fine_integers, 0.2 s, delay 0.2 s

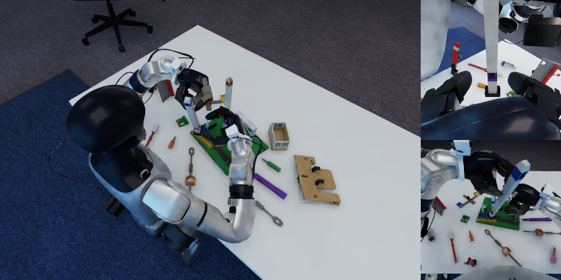R 254 -19 179, -43 87 -24, 81 49 32, 47, tips -15 56 130, -16 112 128, -49 43 59. L 215 -2 275, -77 -55 -32, 53 -83 17, 16, tips 6 70 125, 7 93 131, 46 40 57. Camera -106 -358 794, 43 39 -81, 67 -74 0
25415,-1948,17901,-7260,-17985,-10006,4705,-1451,5560,13041,-1644,11196,12806,-4906,4303,5939,21514,-234,27537,21795,4844,-14798,1566,572,7040,12463,711,9304,13099,4571,4002,5739

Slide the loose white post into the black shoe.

25566,-1934,18702,-7097,-18044,-10177,4468,-1460,5505,13046,-1658,11250,12811,-4906,4303,5939,21513,-231,27528,21809,4842,-14797,0,574,7036,12460,721,9346,13115,4571,4002,5738
